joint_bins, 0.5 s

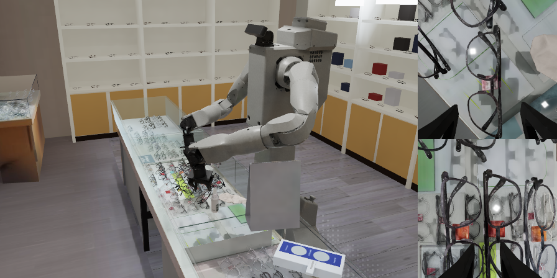R joints -16 -40 39 107 19 -38 73, 451 -97 57, -2 42 -91, 100 -1 -3, 25. L joints 63 55 -90 -93 0 -4 70, 500 230 64, -22 -23 -95, -78 62 3, 61. Camera 990 1709 877, -31 -89 -34, -94 33 0

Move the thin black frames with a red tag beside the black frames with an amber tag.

129 131 129 118 128 132 123 74 128 128 128 128 128 128 128 174
